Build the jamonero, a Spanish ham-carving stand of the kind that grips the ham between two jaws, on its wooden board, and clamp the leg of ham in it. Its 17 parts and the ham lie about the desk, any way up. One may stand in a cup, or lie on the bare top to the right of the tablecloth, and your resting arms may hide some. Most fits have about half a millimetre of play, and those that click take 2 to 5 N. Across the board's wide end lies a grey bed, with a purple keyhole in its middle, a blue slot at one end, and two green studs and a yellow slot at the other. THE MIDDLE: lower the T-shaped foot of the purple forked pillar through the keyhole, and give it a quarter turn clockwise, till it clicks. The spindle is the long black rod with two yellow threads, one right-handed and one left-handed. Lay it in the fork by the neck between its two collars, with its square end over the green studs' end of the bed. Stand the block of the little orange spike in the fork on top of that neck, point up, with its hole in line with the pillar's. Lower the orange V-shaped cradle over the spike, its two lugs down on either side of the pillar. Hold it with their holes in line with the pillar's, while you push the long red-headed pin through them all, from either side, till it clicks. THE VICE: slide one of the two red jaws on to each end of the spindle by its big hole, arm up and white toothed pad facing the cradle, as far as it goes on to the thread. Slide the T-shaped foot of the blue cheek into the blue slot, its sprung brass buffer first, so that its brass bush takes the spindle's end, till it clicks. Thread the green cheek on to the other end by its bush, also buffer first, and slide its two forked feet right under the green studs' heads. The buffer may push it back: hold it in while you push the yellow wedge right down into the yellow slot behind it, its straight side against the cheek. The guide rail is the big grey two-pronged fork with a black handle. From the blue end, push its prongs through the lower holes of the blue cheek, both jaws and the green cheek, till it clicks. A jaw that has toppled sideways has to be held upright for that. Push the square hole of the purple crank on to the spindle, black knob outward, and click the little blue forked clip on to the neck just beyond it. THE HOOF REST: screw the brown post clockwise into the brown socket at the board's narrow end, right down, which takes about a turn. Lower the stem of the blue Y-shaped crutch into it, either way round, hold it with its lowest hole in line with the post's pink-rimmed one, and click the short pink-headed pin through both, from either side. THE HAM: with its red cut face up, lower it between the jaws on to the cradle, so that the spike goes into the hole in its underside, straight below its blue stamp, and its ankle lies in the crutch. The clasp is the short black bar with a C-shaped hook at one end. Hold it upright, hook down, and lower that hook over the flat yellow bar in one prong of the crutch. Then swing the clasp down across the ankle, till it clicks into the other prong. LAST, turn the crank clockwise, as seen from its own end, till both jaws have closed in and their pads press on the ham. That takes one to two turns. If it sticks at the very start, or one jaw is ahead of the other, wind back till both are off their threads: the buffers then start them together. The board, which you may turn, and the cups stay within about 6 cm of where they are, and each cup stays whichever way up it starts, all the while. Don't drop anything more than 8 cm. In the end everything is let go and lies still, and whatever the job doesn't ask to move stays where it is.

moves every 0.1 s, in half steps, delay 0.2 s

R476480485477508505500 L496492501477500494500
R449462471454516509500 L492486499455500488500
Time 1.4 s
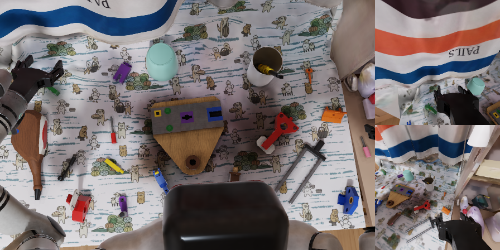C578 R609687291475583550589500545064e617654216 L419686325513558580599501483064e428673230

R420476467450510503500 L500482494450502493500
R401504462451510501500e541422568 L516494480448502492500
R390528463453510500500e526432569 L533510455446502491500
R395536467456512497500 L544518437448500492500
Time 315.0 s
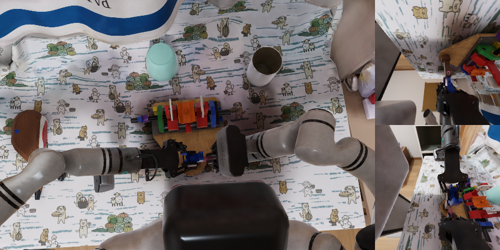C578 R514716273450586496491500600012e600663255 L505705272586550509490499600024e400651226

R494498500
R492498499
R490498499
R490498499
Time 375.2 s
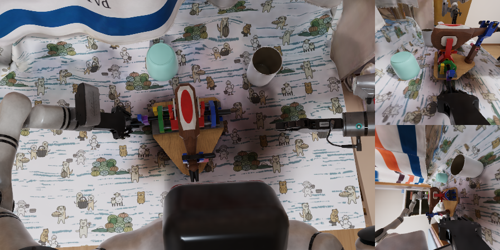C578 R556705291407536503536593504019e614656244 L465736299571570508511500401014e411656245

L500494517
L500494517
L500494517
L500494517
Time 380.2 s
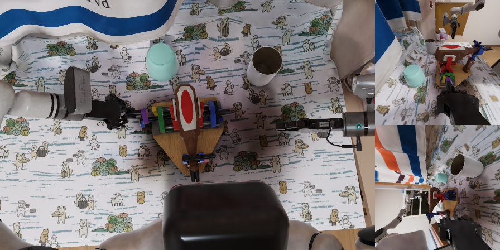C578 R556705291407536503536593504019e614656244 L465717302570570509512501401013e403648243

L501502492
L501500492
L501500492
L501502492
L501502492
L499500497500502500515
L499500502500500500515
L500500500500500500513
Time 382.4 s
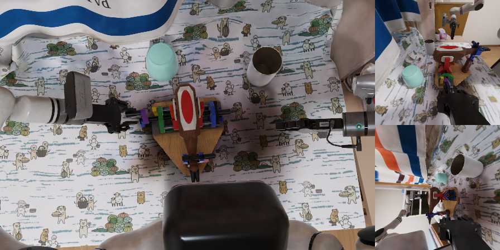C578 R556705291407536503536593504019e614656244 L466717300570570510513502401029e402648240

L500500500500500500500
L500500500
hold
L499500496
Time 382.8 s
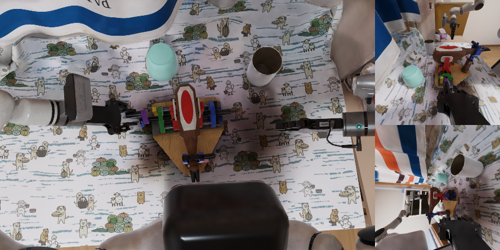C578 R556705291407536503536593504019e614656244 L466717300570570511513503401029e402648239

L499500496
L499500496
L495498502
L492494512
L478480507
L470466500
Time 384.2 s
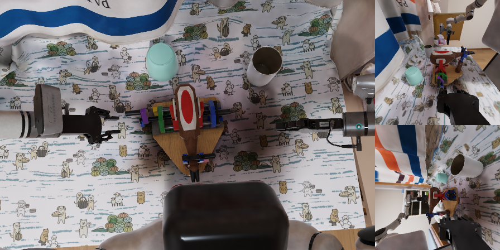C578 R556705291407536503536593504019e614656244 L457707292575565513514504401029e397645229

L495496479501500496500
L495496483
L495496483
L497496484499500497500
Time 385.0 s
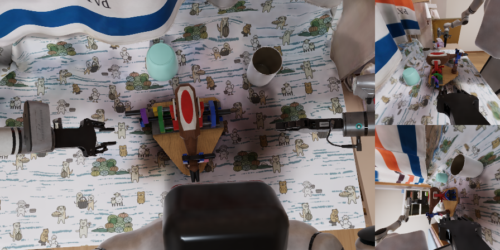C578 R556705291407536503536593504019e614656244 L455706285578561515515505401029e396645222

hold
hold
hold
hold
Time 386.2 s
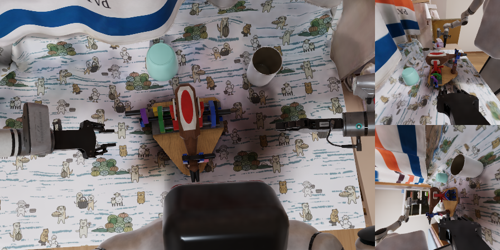C578 R556705291407536503536593504019e614656244 L455706284578561514515504401029e397646221

hold
hold
hold
hold
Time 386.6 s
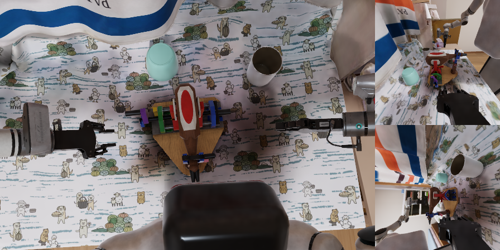C578 R556705291407536503536593504019e614656244 L455706284578561514515504401029e397646221

done
